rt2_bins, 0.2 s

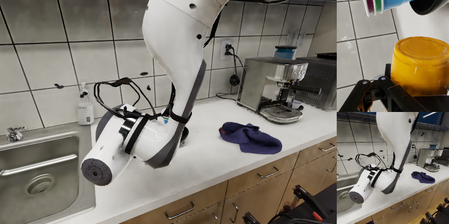R 633 223 104, 83 -50 -26, -17 21 -96, 69. Camera 46 371 451, 82 -38 -43, -42 -91 -1

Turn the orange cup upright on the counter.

0 128 128 128 198 91 101 54
